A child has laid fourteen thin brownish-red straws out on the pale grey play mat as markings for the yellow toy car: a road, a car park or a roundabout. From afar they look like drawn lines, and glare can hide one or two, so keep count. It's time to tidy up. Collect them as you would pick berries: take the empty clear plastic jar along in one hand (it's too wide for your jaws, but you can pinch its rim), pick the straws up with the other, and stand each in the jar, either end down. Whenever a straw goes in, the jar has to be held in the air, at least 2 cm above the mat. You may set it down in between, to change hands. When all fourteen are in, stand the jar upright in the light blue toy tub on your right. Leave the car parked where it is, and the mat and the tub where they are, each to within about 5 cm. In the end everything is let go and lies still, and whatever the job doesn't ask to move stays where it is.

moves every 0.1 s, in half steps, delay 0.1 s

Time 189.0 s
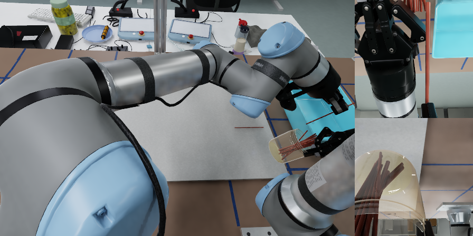C552 R610638330414550494506500400004 L624600347582557498503500600002

L508462471498504490498
L504480483
L503490490
L502494495
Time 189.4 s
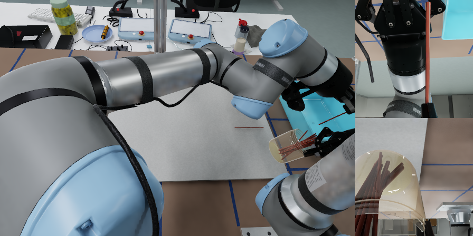C552 R610638330414550494506500400004 L625592341586551495506500600002

L500496496
hold
hold
hold
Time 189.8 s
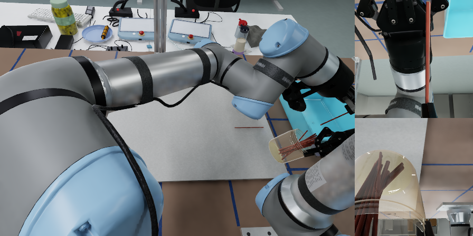C552 R610638330414550494506500400004 L626591340586550495506501600002

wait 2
L500510504
L499532509500500496498
L495566515500500489498
L487604520500500483499
L476638521498500479499
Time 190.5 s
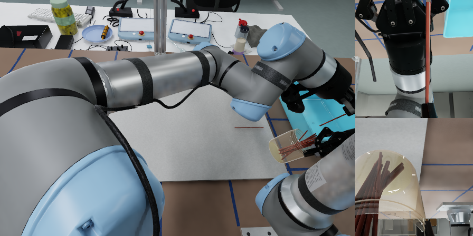C552 R610638330414550494506500400004 L626592340587549495506500600002

L463658515498500475499
L451664507498500473498
L443658497498500475498
L442638489497500477498
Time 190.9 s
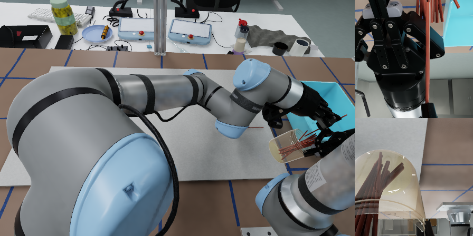C552 R610638330414550494506500400004 L623608342591541494506500600002

L452608487498500484498
L466574490498500490498
L478546494
L488526498
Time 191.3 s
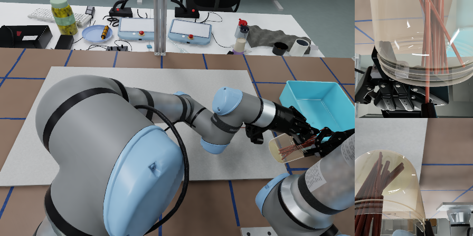C552 R610638330414550494506500400004 L616623341594532494506500600002

L494516500
L496512502
L499510503
L499508503
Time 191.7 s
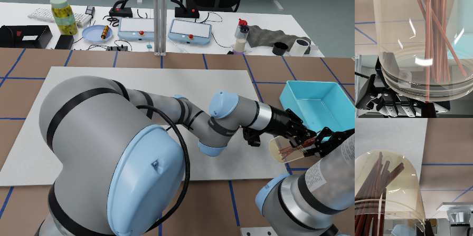C552 R610638330414550494506500400004 L615626341595531494506500600002

L499504503
L500502500
hold
hold
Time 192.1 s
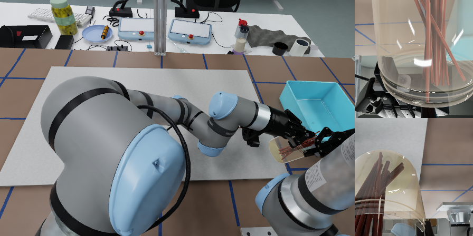C552 R610638330414550494506500400004 L615627341595531494506501600002

hold
L491492499511514500516
L482486499522528500517
L472478501530540499516
L466468501536548498516
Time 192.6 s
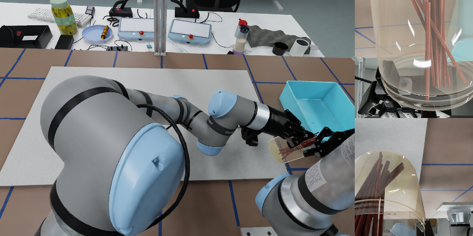C552 R610638330414550494506500400004 L614627341594532490511497599004

L463464500538552498511
L461464501540556499500
L460462501540556499500
L460462501542556498500
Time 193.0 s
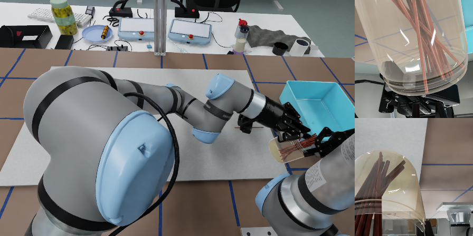C552 R610638330414550494506500400004 L610625341591534478529485595018

L460462501542556498500
L459462499542556496500
L459462499540558497500
L456462498540558497500
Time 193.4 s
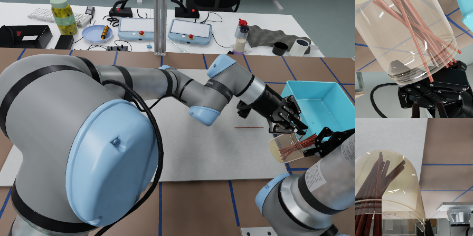C552 R610638330414550494506500400004 L605621341583541462552468579018

L456462498540558499500
L456462498540558499500
L464468497532544498500
L475476497521530498500
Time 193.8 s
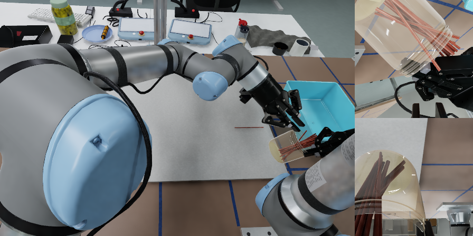C552 R610638330414550494506500400004 L601618341573548450569456558018

L484482498513516499500
L491486499506508500500
L496488500
L498490501
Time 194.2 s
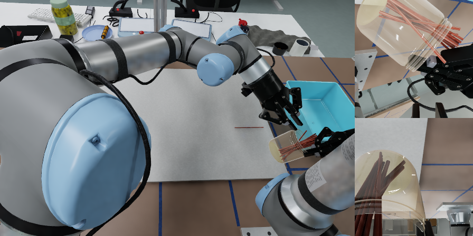C552 R610638330414550494506500400004 L598617341568551447573452548018

L500492500
L501494502
hold
hold
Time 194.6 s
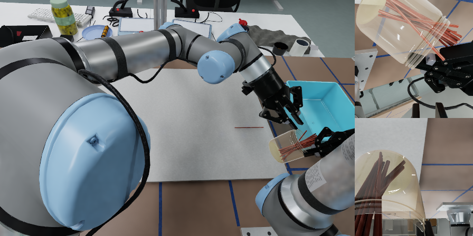C552 R610638330414550494506500400004 L598616341567551447574452547018

hold
hold
R512500497500490500496
R537498489499466498496
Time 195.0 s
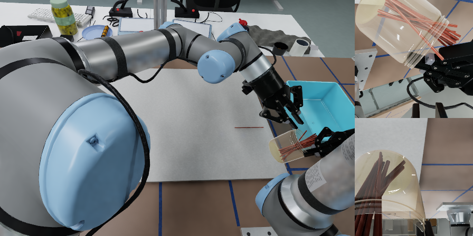C552 R610638330414550494506500400004 L598615341568551447574452547018

R576496486501430497496
R619496490501396497496
R650498504500374500496
R660502521499372503496
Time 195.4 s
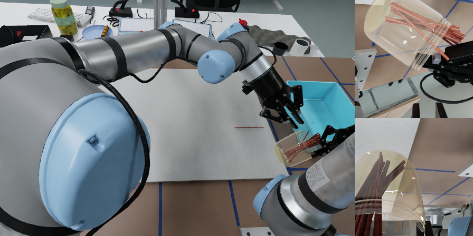C552 R618637329418551474530500405004 L598615341568551447574452547018

R638504530499392503496
R598504529499424503496
R561504523499454503496
R531502513498476501496
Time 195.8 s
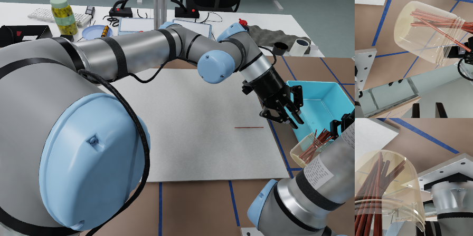C552 R635637331438550440569500428004 L598615341568551447574452547018

R516502507498488501496
R508500503
hold
hold
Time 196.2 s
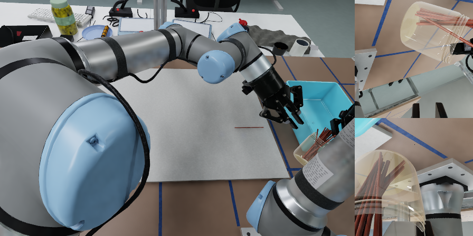C552 R638638332442550435575500433004 L598615341568551447574452547018

hold
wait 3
L500502500502502499500
L499510503508504499500
L499524509516510498500
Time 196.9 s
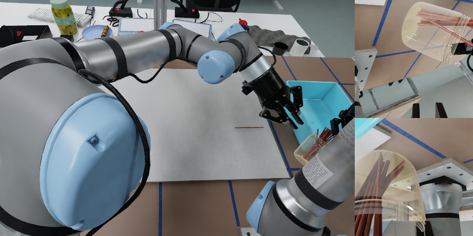C552 R638638332443549435575500434004 L598616341567551447574452547018

L500538515527516498500
L498554522538524498500
L496568528549532498500
L495582535558540498500
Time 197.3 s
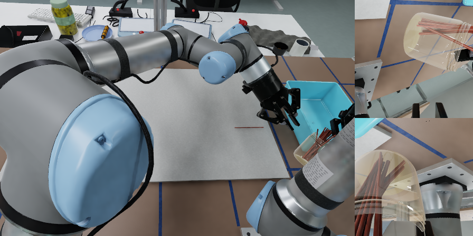C552 R638638332443549435575500434004 L598619342566555448575448540018

L491592542566548499500
L487600548571554499500
L484606556576562501500
L478610563577570503500
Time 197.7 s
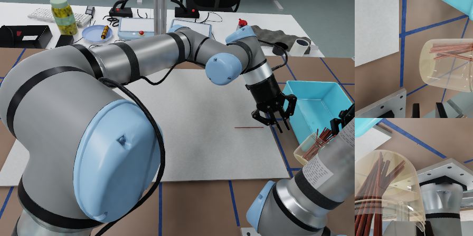C552 R638638332443550435575500434004 L597629347557567453580441513018

L475610571578576505500
L471608577578582507500
L468602580575588509500
L465596583572590512500
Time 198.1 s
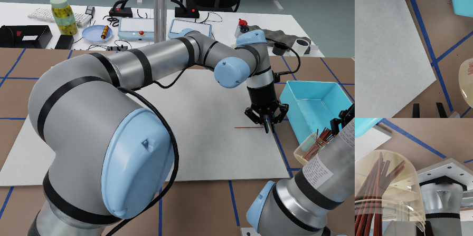C552 R638638332443550435575500434004 L594643354544582462578445471018

L463588584567592516500
L463580584561592518500
L463570584556590521500
L463560580550586523500
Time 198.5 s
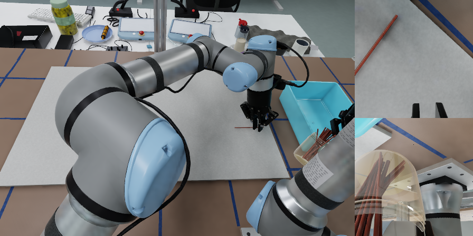C552 R638638332443550435575500434004 L589655365527593475561464430018

L466552576546582522500
L470542568539574523500
L473534561532566521500
L478526552527556519500
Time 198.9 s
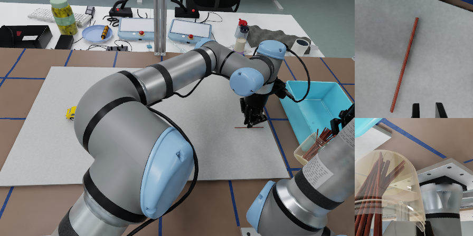C552 R638638332443550435575500434004 L584663375510599490530487406018

L482518542519544516500
L488512529513532512500
L494506517509520507500
L497502510506512504500
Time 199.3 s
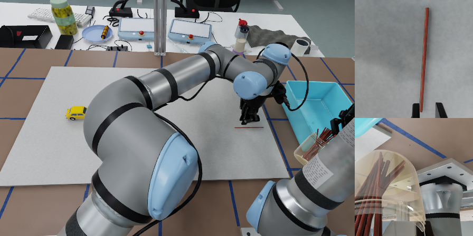C552 R638638332443550435575500434004 L582666381502600498512498401018

L500500504503506503500
hold
hold
hold
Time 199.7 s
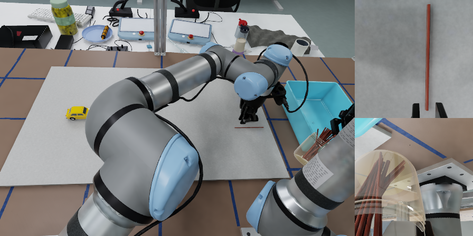C552 R638638332443550435575500434004 L581666382500600500508500400018

hold
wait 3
L493522499
L479560496
L472582494
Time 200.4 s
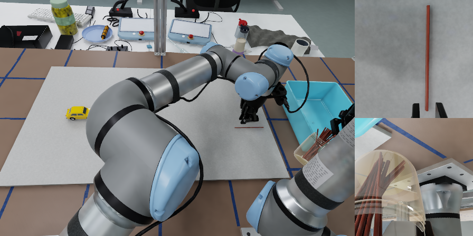C552 R638638332443550435575500434004 L581666381500600500508500400018

L474570495
L480544499
L489522500
L494508500
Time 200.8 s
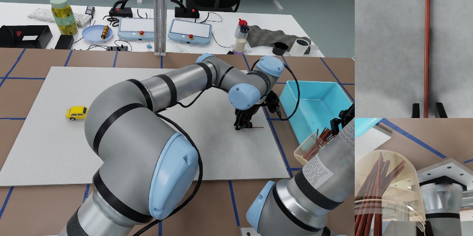C552 R638638332443550435575500434004 L578676381499600500508500400018

L496500502
hold
hold
hold
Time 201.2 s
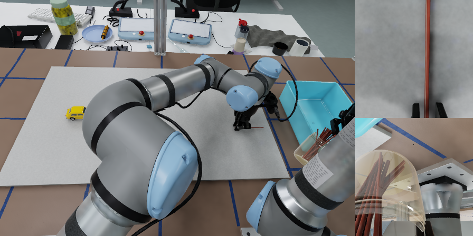C552 R638638332443550435575500434004 L578676381500600500508500400018

hold
hold
L500498500498500501482
L500500500498500501482
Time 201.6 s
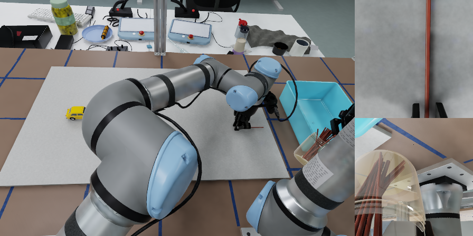C552 R638638332443550435575500434004 L578676381500600500508500400018

L500500500498500501482
hold
L501498502500500500489
L500500500
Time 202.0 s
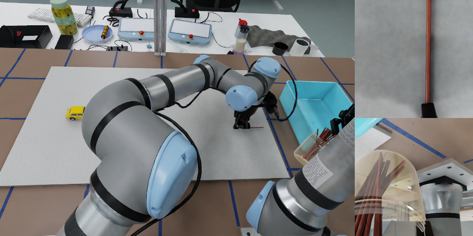C552 R638638332443550435575500434004 L578676381501600500508500400002

hold
hold
hold
L500488500
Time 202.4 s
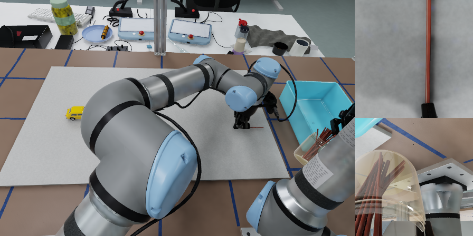C552 R638638332443550435575500434004 L578676381501600500508500400002

L500476500
L500464500
L502454499
L505456502
L505466502
L505476502
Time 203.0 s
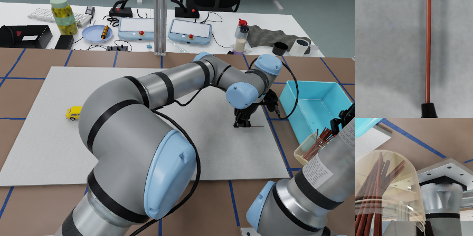C552 R638638332443550435575500434004 L577673380500600500508500400002

L504484500
L504486500
L504488500
L503490501
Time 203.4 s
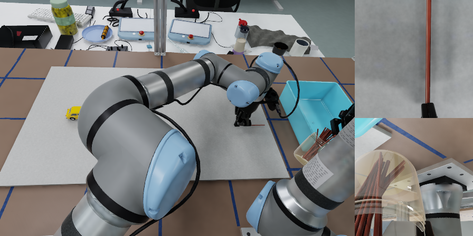C552 R638638332443550435575500434004 L577672380500600500508500400002

L503492501
L502496499
hold
hold
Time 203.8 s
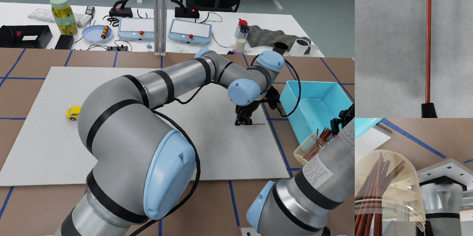C552 R638638332443550435575500434004 L578670381500600500508500400002

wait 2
L502502499
L506500500501504497498
L515494500501510493498
L529488501502520488498
L541480501502528484498
L552474500503536481498
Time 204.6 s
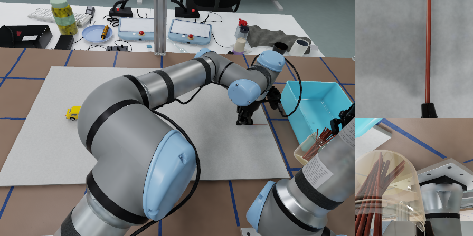C552 R638638332443550435575500434004 L579670381503600500504500400002

L565466500506544478498
L576456501508552473498
L586448500511560469498
L594438498516566465498
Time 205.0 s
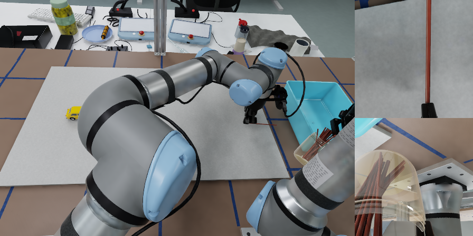C552 R638638332443550435575500434004 L585667381510599501490502401002

L600428496520574464498
L605420494525578462498
L609410492529584460498
L612402489535588458498
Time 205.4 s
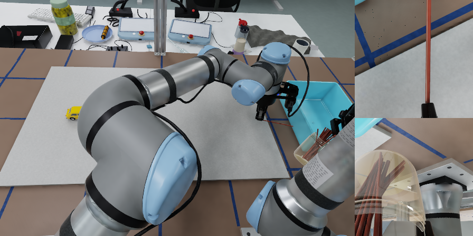C552 R638638332443550435575500434004 L598658380527596502459514410002

L613392486539592458498
L613384480545594456498
L611378476551596456498
L607372472555596456498
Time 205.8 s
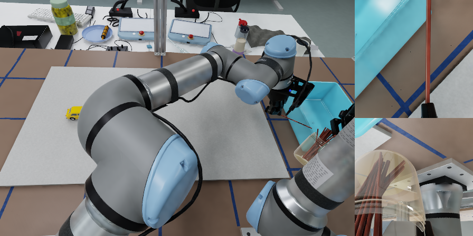C552 R638638332443550435575500434004 L612646379545589503434535434002

L603366467562594455498
L597362463566594456498
L591358459571592456498
L584356453574590455498
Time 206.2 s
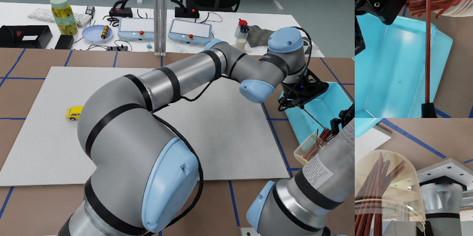C552 R638638332443550435575500434004 L624631375562579502424560475002

L577356449577586456498
L569358446580582457498
L561362443580578457498
L552366442580574459498
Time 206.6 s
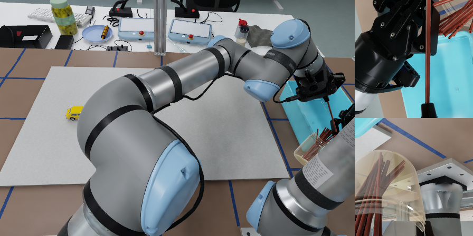C552 R638638332443550435575500434004 L634614369576565499436574523002

L545372441579568459498
L539378441577562462498
L532386442574556464498
L525394445570550465498
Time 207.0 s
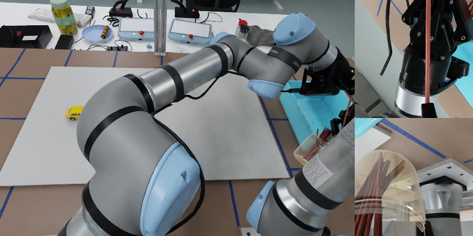C552 R638638332443550435575500434004 L640599362585553495461568562002

L520404449564546467498
L515414453559540470498
L512426456552534474498
L509438464543528478498
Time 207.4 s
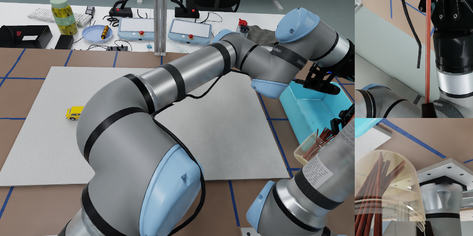C552 R638638332443550435575500434004 L643588356590542491484552584002

L505450470534522484498
L504464479525516488498
L503476486516510491498
L501484493509506494498
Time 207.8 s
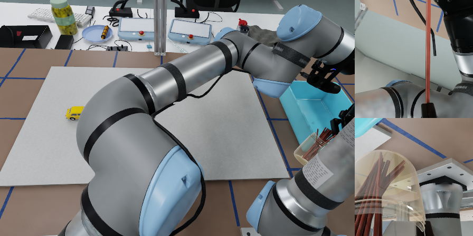C552 R638638332443550435575500434004 L643582352592538488496540592002

L500490496506502498498
L499496498
hold
hold
